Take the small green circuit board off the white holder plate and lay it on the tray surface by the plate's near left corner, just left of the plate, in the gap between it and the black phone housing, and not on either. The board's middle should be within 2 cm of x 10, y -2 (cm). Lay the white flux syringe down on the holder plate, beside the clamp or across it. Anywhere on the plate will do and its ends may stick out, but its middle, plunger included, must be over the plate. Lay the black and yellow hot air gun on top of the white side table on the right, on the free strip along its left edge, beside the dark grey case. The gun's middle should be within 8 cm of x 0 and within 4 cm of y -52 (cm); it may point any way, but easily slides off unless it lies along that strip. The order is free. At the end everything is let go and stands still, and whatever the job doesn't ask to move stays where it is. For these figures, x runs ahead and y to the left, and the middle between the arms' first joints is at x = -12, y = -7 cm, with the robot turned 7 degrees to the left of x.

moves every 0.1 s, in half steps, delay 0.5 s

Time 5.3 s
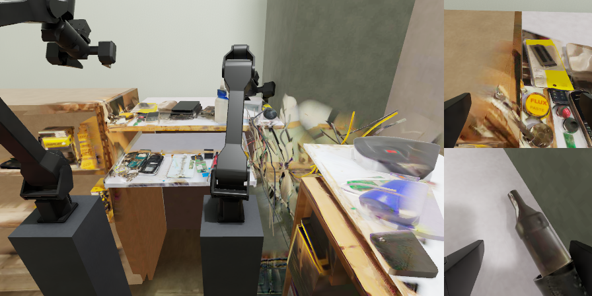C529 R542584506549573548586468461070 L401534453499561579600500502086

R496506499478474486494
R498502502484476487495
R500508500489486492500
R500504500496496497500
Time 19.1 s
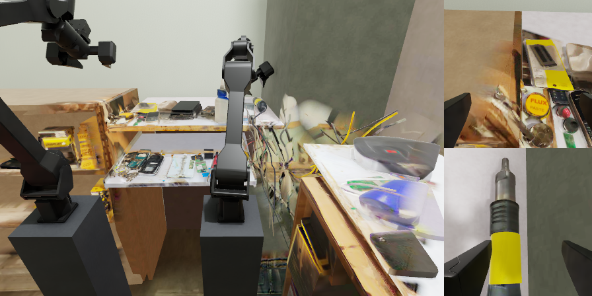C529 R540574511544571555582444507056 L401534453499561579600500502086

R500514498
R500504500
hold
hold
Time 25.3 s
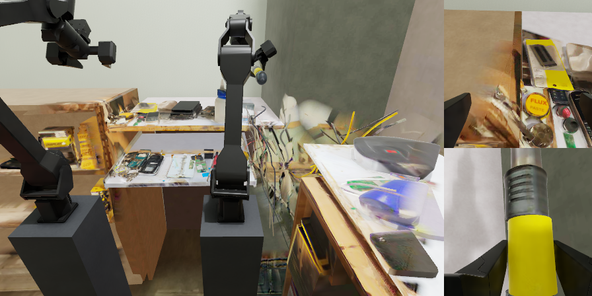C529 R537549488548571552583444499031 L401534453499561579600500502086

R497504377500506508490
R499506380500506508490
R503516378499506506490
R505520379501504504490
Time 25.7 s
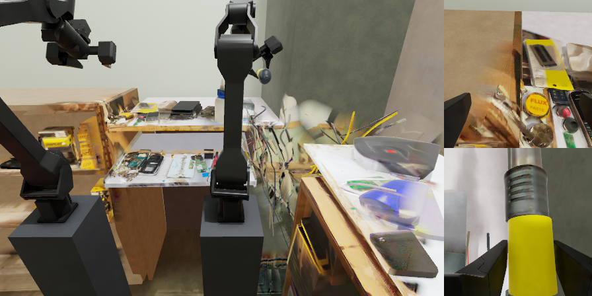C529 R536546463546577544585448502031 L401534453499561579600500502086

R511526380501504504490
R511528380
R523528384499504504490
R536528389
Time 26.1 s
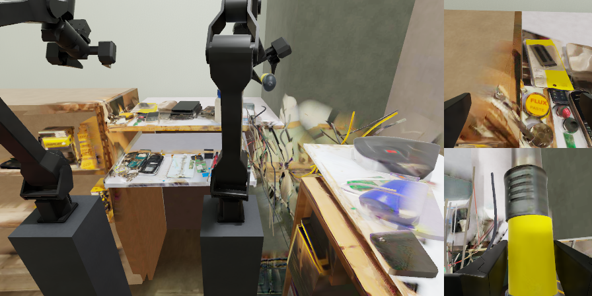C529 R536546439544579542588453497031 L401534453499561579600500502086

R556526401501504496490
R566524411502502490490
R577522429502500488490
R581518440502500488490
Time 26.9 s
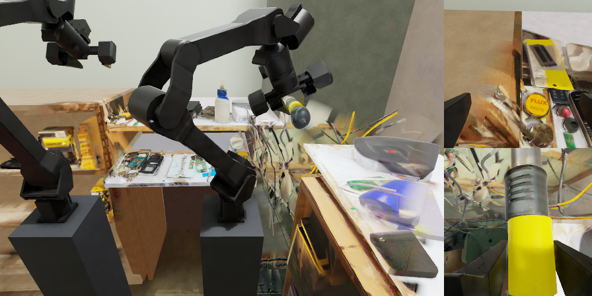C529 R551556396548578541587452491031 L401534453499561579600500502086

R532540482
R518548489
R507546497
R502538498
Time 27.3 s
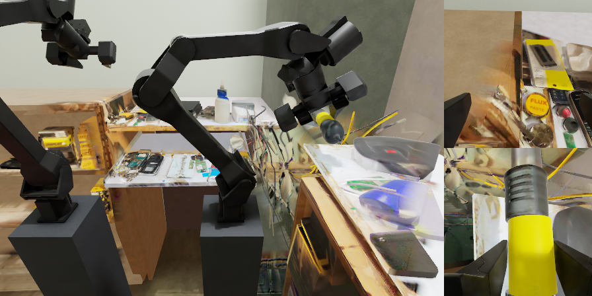C529 R566559386553574543584446490031 L401534453499561579600500502086

R500530500
R500524500
R500512502
hold
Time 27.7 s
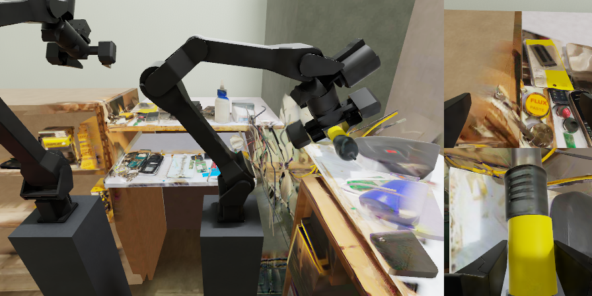C529 R570568383554573543583445489031 L401534453499561579600500502086

hold
hold
hold
hold
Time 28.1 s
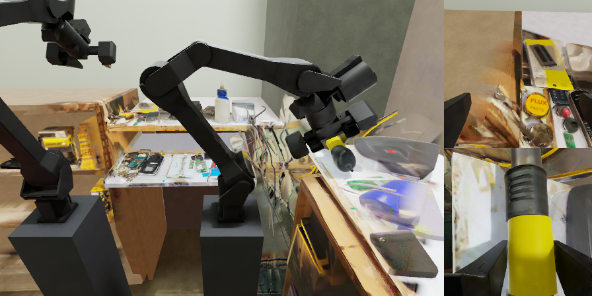C529 R570573383554573543583445489031 L401534453499561579600500502086

R500504500
R500506500
R500508500
R500508500
R500508500
R500508500
R500508500
R498508500
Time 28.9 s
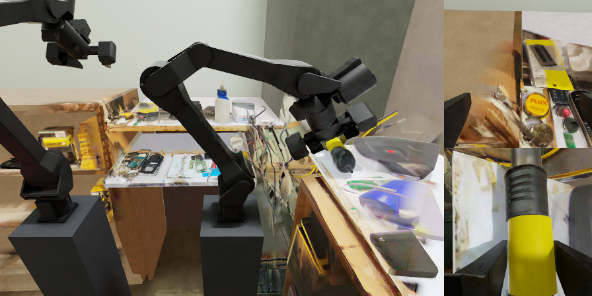C529 R570574383554572543583445489031 L401534453499561579600500502086

R498510500
R498512500
R500500500500500500490
R500500500
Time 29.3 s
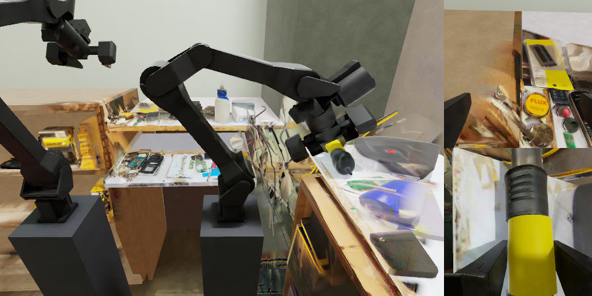C529 R571575383554572543582444489030 L401534453499561579600500502086

hold
hold
hold
hold
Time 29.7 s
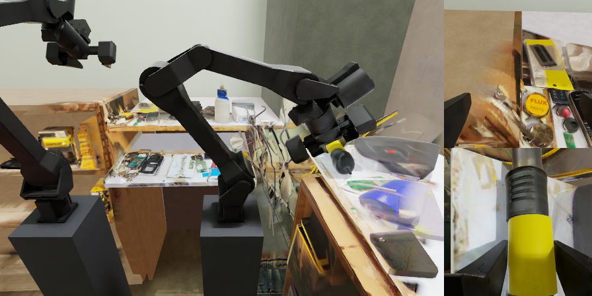C529 R571575384555571544582443490030 L401534453499561579600500502086

R500504500502500500490
R502504500
R502506498
R502506500
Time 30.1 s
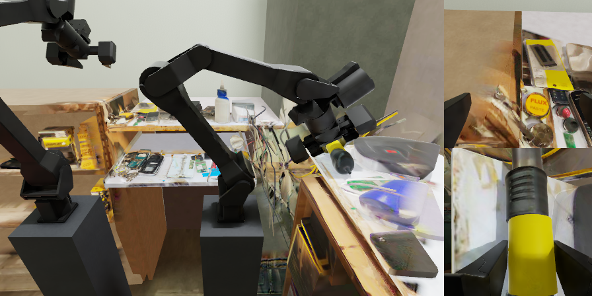C529 R571575384555571544582444489030 L401534453499561579600500502086

R500506500
R498506500
R498506500
R498504500
R498506500
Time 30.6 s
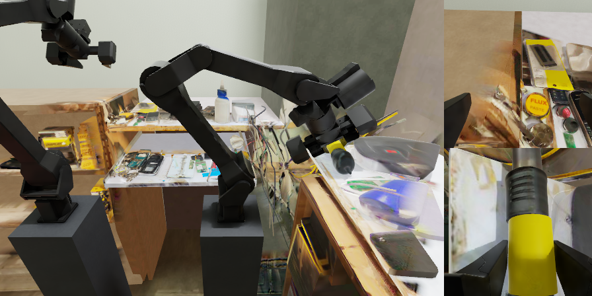C529 R571575384555570545581443489030 L401534453499561579600500502086

R498504500
R498506500
R498504500
R498500500502500502517
R498496500502500500517
R498498500500500500512
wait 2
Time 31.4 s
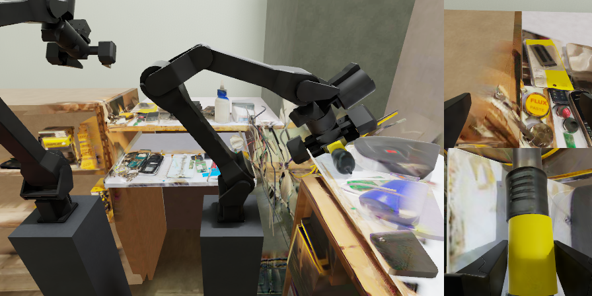C529 R572575384555570545581443489030 L401534453499561579600500502086

hold
hold
hold
R495480495500500500514
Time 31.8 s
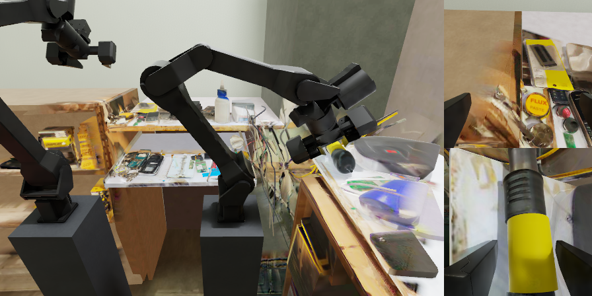C529 R571575384555571545582444489046 L401534453499561579600500502086

R491462492500502500514
R481438492500502500506
R473426495
R448436525503504517500
R428452557510506534500
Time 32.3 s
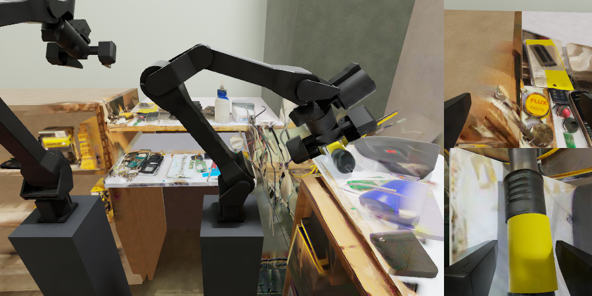C529 R571574383555571544582444488054 L401534453499561579600500502086

R413460579512508545500
R411462582512508545500
R411462589510508543500
R413464589510510545500
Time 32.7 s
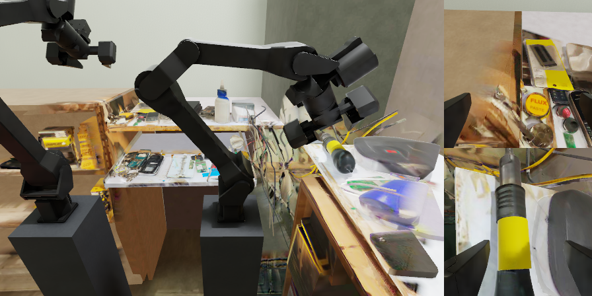C529 R565561384553572545583446489059 L401534453499561579600500502086

R420466597510510543500
R427470604508508540500
R437476612503502525500
R447480616498496510500
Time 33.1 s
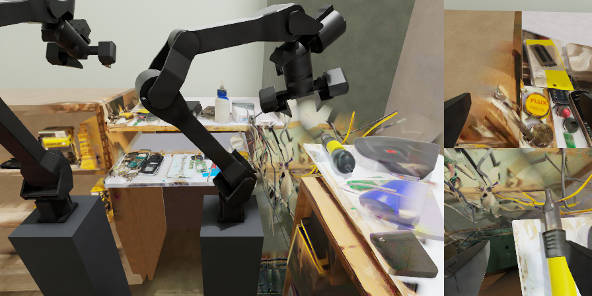C529 R548553401532582547595475479059 L401534453499561579600500502086

R461484617496494499500
R469488616496494499500
R475490607
R479492598498496502500
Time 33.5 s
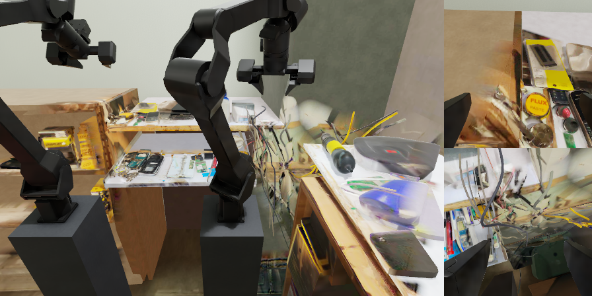C529 R533547422513585550596501474059 L401534453499561579600500502086

R484492582
R485496575498496500500
R486496560498496500500
R488496551
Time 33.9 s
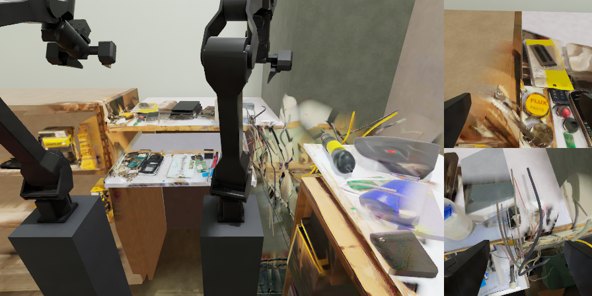C529 R526545445511587548598499479059 L401534453499561579600500502086

R495498527
R498500508
hold
hold
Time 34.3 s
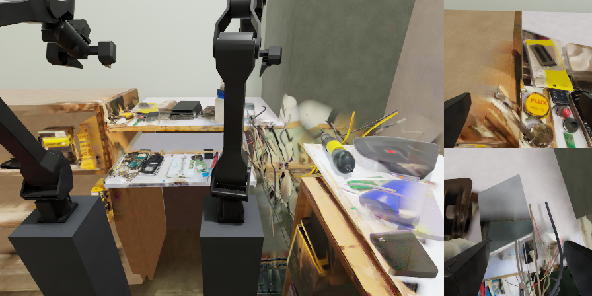C529 R523544460510588547598499481059 L401534453499561579600500502086

hold
R494512521499502504460
R486524542500506508460
R480538561502512511460
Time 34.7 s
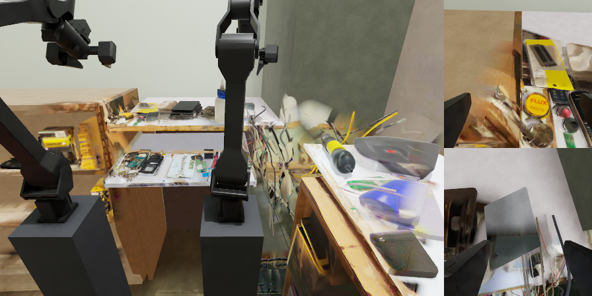C529 R523544464510588547598499481059 L401534453499561579600500502086

R478544571502514513477
R476548579501514515500
R476546581503514515500
R478548571504516513500
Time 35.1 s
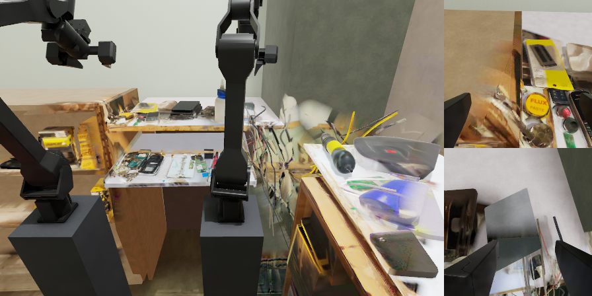C529 R522546467509588546598501479023 L401534453499561579600500502086

R480548563502516513500
R486554542494508509500
R491556527489502504500
R494554511485500501500
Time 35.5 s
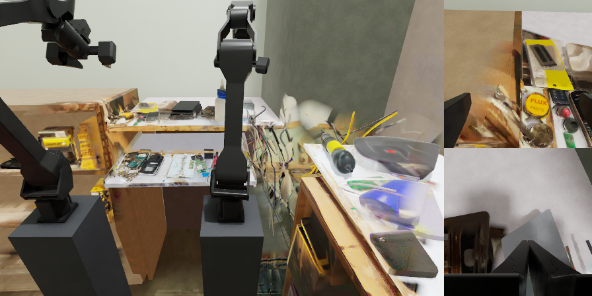C529 R518556482506588547595510469000 L401534453499561579600500502086

R495548503485500501500
R498536500490498500500
R498532500492498500500
R503516493
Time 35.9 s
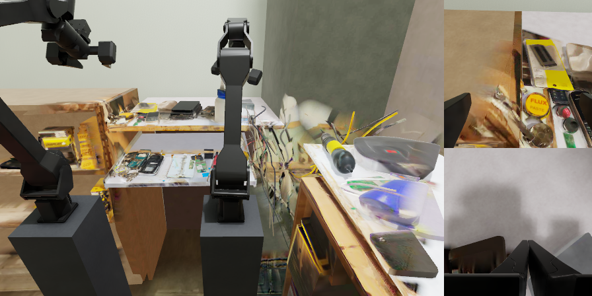C529 R514567491504590544591515462000 L401534453499561579600500502086

R507504487
R509500483
R511498486
R515500487
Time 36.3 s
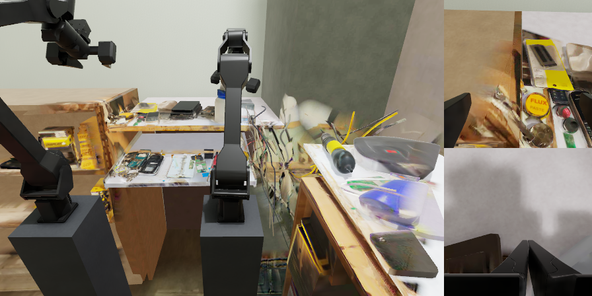C529 R514575491503593537592512462000 L401534453499561579600500502086

R520502490
R522502490
R520502490
R523504488
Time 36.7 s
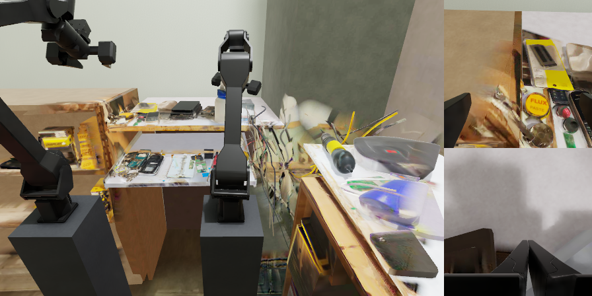C529 R515575489502593537592513462000 L401534453499561579600500502086

R522504490
R522504490
R520504490
R518506491
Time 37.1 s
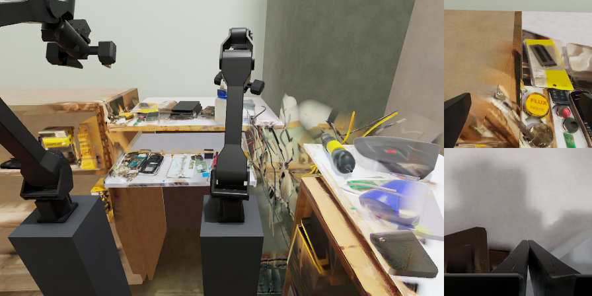C529 R518574488502593538592514463000 L401534453499561579600500502086

R518506489
R511504494
R505506495
R503506496
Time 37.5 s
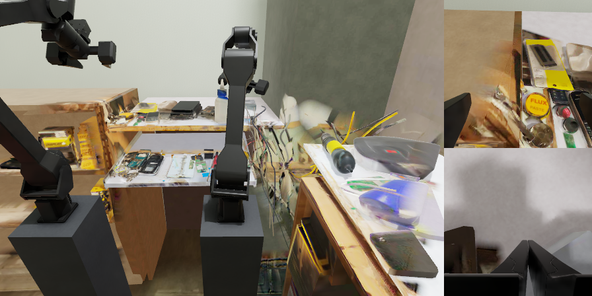C529 R521574486501593538592514463000 L401534453499561579600500502086

R502506498
R503506496
R503506496
R503506496
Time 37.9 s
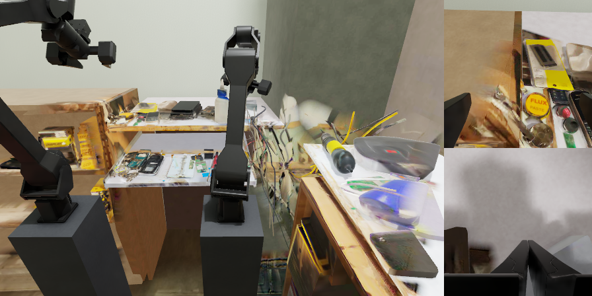C529 R523574486502593538592514463000 L401534453499561579600500502086

R503504496
R505506497
R503506496
R493504505
R483502515
R470502517496504501500
R459502512495506505500
R453504501494508509500
R454500497496510509500
R460500488494510511500
R467500481492510511500
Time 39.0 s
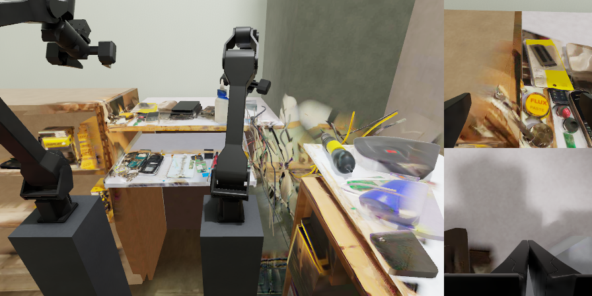C529 R521574487503593536592512462000 L401534453499561579600500502086

R483502474490510508500
R495502473491510506500
R499504473491506506500
R501502476493504505500
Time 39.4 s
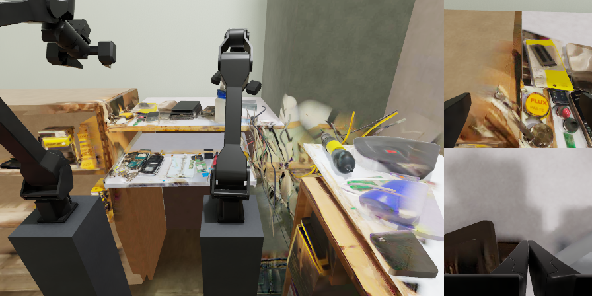C529 R511575487499595532588516455000 L401534453499561579600500502086

R509500485
R515500495
R521500498
R521500498
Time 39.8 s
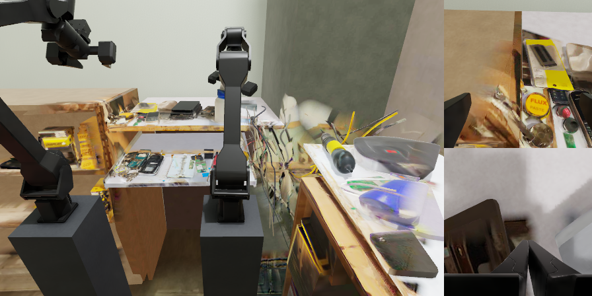C529 R509575482496597526584517449000 L401534453499561579600500502086

R523500498
R525500497
R519502498
R519502498
